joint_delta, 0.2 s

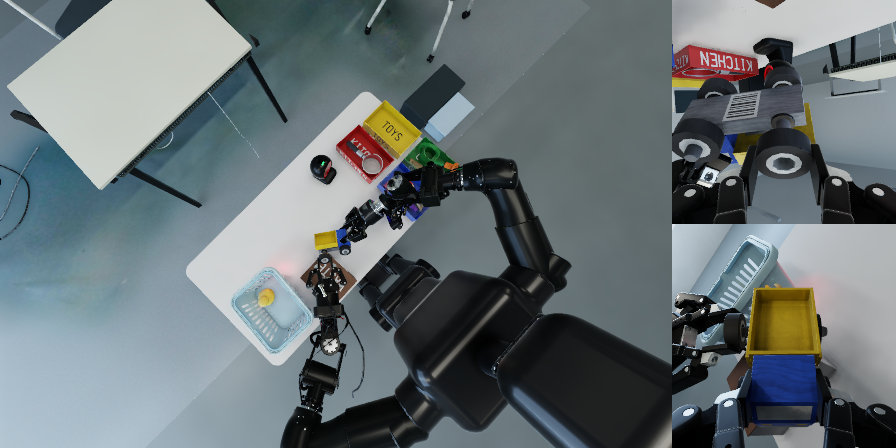R joints 83 -23 -19 74 125 -18 -27, 395 23 216, 9 85 -52, 61 -46 -65, 47. L joints -52 56 9 -116 117 18 23, 378 131 222, 73 -60 -34, 66 75 10, 41. Camera 385 66 1047, 7 -7 -100, -71 -71 0

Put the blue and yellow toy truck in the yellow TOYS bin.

R500500500500500500500454 L502486499511499501501459
